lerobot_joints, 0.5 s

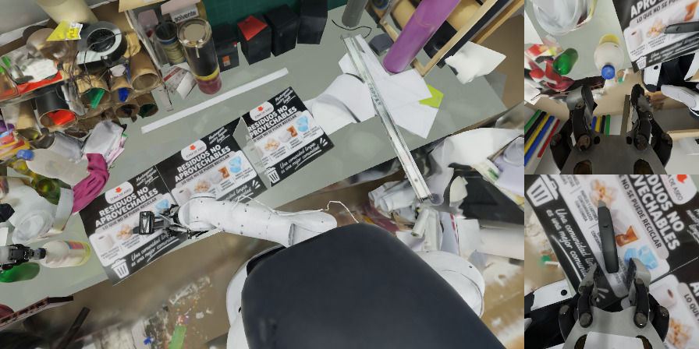R joints -39 -113 29 -38 -66 -16 38, 408 297 22, 21 66 -72, 95 -31 0, 50. L joints -36 -27 48 -56 -19 -31 -78, 418 595 233, 0 0 -100, -26 -97 0, 63. Camera 196 25 991, 24 -10 -97, -39 -92 0
{"right_j1.pos": -39.3, "right_j2.pos": -113.0, "right_j3.pos": 28.6, "right_j4.pos": -38.2, "right_j5.pos": -66.0, "right_j6.pos": -15.9, "right_j7.pos": 37.6, "right_grip.pos": 41, "left_j1.pos": -36.5, "left_j2.pos": -26.5, "left_j3.pos": 48.0, "left_j4.pos": -55.5, "left_j5.pos": -18.8, "left_j6.pos": -31.2, "left_j7.pos": -78.2, "left_grip.pos": 53}

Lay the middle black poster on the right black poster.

{"right_j1.pos": -40.6, "right_j2.pos": -109.1, "right_j3.pos": 29.2, "right_j4.pos": -47.5, "right_j5.pos": -64.8, "right_j6.pos": -15.0, "right_j7.pos": 43.6, "right_grip.pos": 42, "left_j1.pos": -36.6, "left_j2.pos": -26.6, "left_j3.pos": 48.3, "left_j4.pos": -55.5, "left_j5.pos": -19.0, "left_j6.pos": -31.2, "left_j7.pos": -78.1, "left_grip.pos": 52}
